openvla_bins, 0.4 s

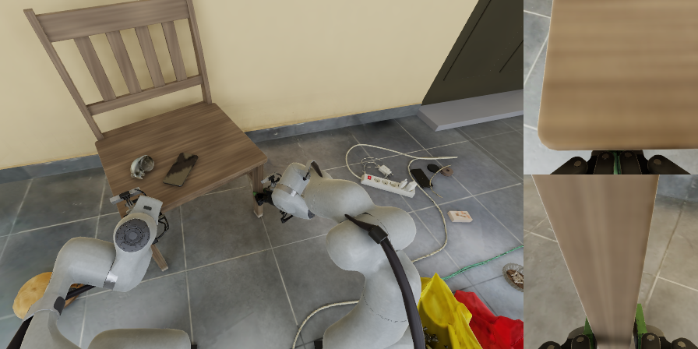R -16 81 1208, -60 -15 78, 73 -49 47, 33. L -399 164 869, -36 9 93, 83 -43 36, 2. Camera 1146, 2 -66 -75

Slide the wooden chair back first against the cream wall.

116 133 124 128 127 128 1 109 125 130 128 128 128 5
